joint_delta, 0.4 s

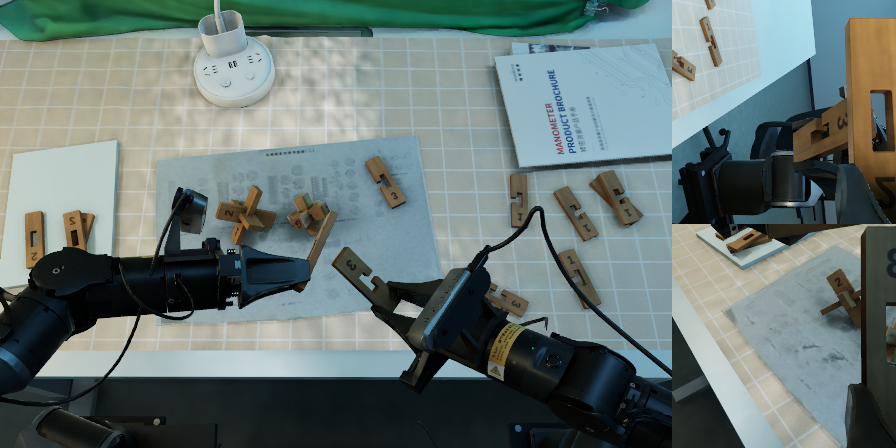R joints 58 48 -29 2 14 -1, 151 -58 224, 46 74 -48, 84 -54 -2, 24. L joints -22 59 -32 -89 59 31, 168 46 267, 17 -96 -22, -11 -24 96, 24. Camera -21 -4 855, 38 1 -92, 2 -100 0

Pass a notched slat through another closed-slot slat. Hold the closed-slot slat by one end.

R513527488450479554476 L500500500500500500476
